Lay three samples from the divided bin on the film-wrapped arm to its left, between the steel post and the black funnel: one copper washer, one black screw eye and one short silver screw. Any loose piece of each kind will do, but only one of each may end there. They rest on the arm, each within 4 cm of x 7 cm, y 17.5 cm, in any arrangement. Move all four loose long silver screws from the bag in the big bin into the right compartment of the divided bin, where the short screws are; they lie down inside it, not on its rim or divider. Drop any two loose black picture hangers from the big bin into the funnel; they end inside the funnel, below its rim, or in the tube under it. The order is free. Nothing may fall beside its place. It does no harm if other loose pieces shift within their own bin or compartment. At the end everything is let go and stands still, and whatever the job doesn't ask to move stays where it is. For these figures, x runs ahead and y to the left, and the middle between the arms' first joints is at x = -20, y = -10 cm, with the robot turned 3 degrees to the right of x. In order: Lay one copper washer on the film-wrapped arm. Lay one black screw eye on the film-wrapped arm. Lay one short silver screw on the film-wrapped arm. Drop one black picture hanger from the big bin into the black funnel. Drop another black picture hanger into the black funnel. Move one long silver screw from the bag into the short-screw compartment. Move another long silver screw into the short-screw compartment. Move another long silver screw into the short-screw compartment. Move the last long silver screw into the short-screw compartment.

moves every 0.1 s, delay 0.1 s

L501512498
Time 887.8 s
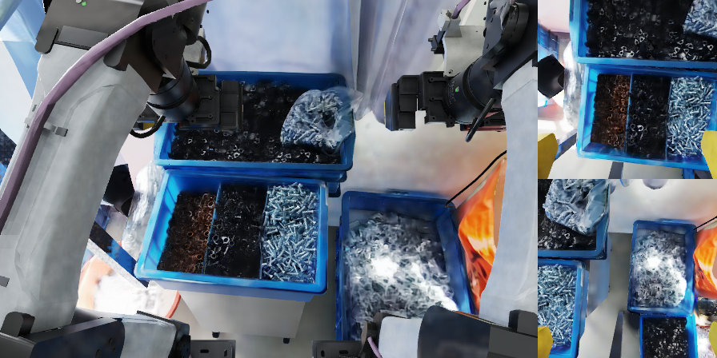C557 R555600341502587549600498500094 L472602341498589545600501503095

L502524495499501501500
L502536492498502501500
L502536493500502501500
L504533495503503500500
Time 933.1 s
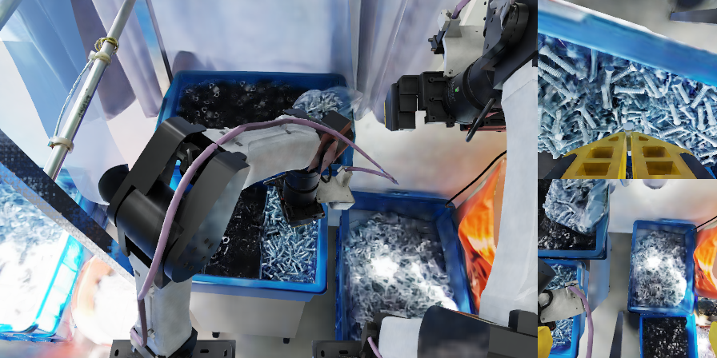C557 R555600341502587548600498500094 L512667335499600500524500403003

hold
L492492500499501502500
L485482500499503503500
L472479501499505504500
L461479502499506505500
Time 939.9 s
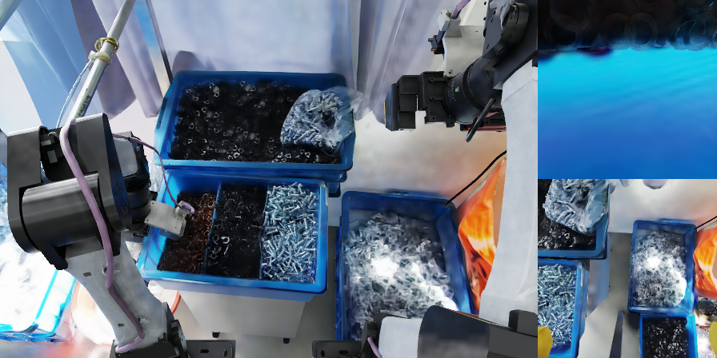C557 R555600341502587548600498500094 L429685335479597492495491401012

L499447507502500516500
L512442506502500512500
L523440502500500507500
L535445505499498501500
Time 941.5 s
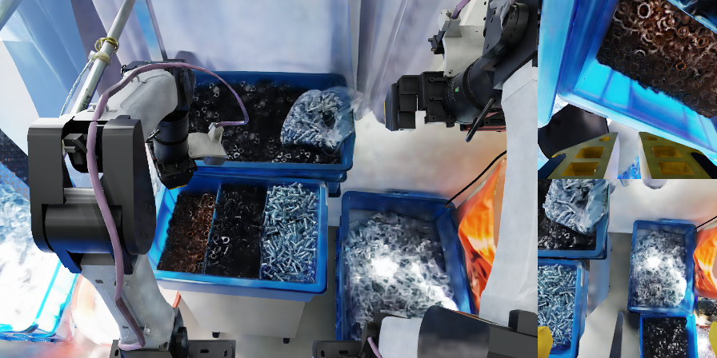C557 R555600341502587548600498500094 L454657351484599497547505412012

L525497525508473494500
L525497526508473494500
L525497525508474494500
L525498526509474494500
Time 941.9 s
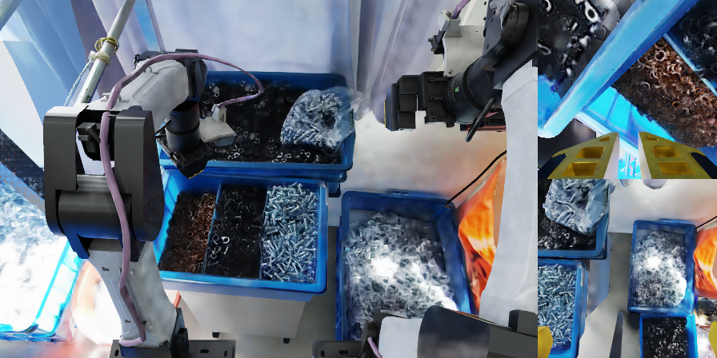C557 R555600341502587548600498500094 L460657357490599500568507427012

L525497528509473494500
L526497530510473494500
L526497531511473494500
L526497531511473494500
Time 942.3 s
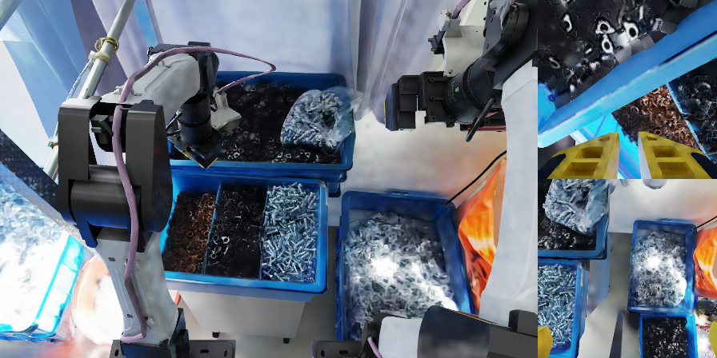C557 R555600341502587548600498500094 L466657363494600504585507447012

L526497531511473494500
L524497532511474494500
L522497529510477495500
L519497526509481495500
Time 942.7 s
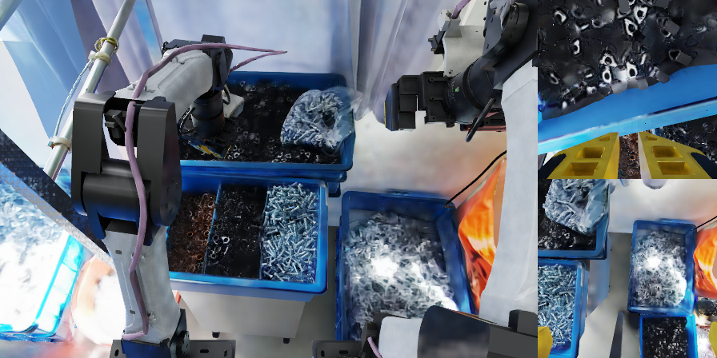C557 R555600341502587548600498500094 L472657369497599510596506472012

L514496522508487497500
L513496520507489497500
L512496519507490498500
L513497520507491498500
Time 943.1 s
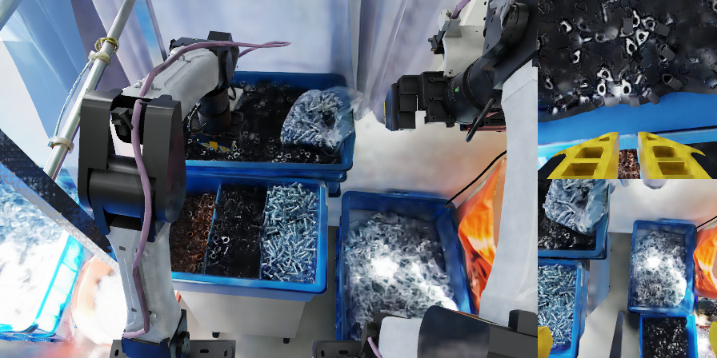C557 R555600341502587548600498500094 L474657372498599513599504484012

L514497520507491498500
L514497520507491498500
L513496520507492498500
L510496517506494499500
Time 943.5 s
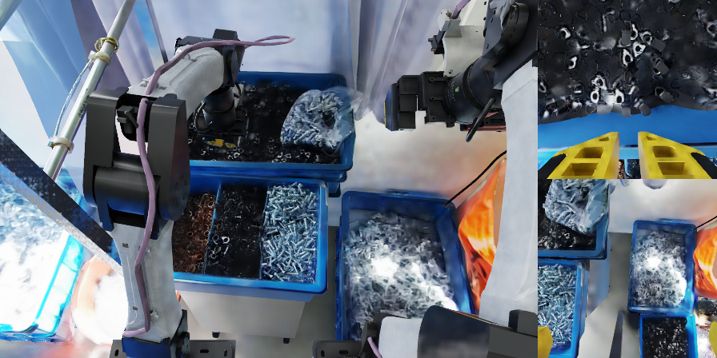C557 R555600341502587548600498500094 L477657374498599514600503492012

L508496515506497500500
L507497513505499500500
L507497513505500500500
L506497512505500500500
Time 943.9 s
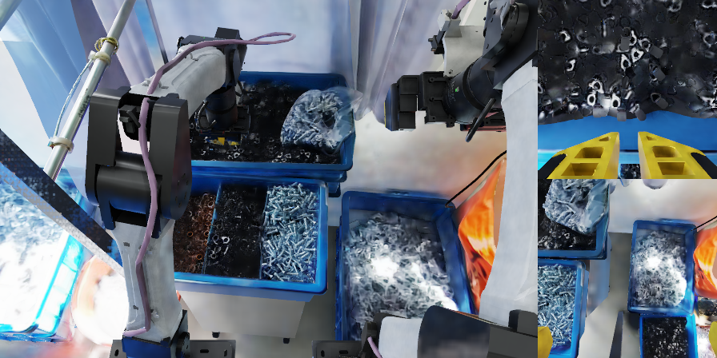C557 R555600341502587548600498500094 L477657375498599515600503495012

L506497513505500501500
L505497511504500501500
L503498508503500500500
L500499504
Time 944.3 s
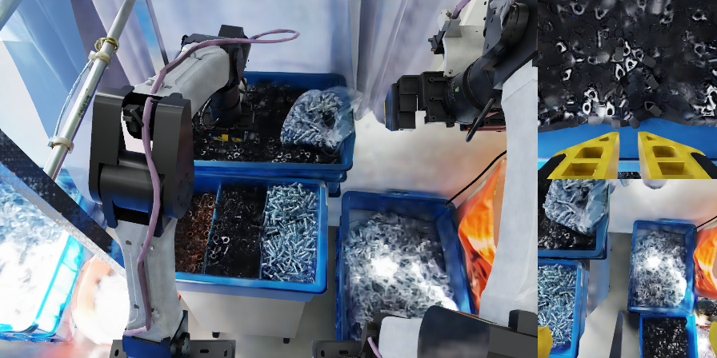C557 R555600341502587548600498500094 L479656377499598519600502494012

L498500501
L498500500
L498500499
L498500499
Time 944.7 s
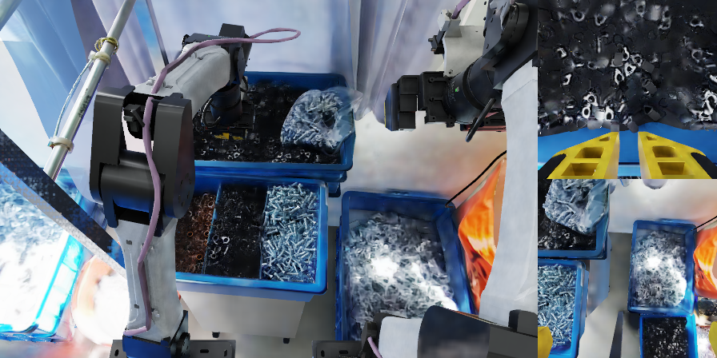C557 R555600341502587548600498500094 L479656378499598519600502494012

hold
hold
L498508504497502501508
L498516510495503501508
L497527517491505501505
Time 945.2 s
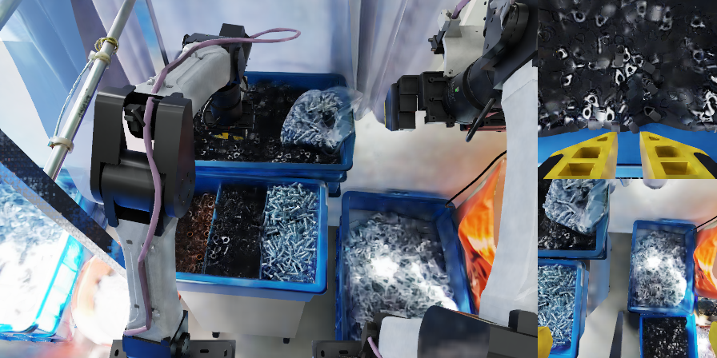C557 R555600341502587548600498500094 L479657380499598519600503494019

L496531517489507500500
L494529513488507500500
L494523508489507499500
L497516504490506499500
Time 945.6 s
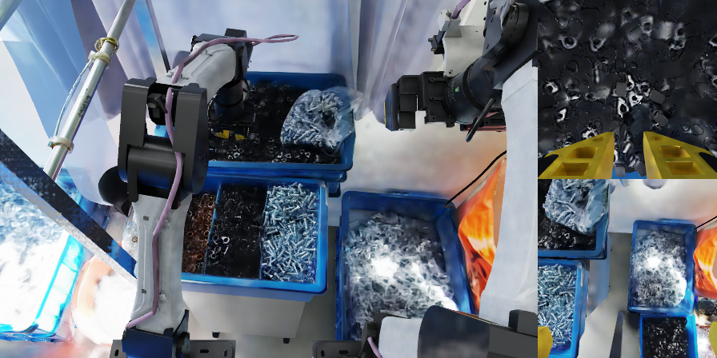C557 R555600341502587548600498500094 L478668387497599510599504490019

L499513501491506498500
L499511499492505498500
L498511497492504498500
L498510497493503498500
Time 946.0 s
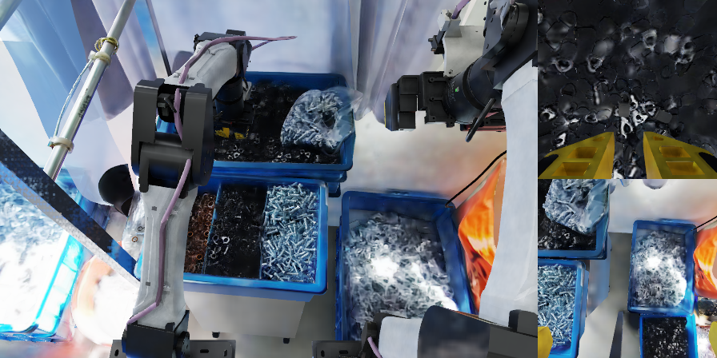C557 R555600341502587548600498500094 L478671390497600506599504486019

L498510497493503498500
L499510497493503498500
L499510498493503498500
L498507496494503498500
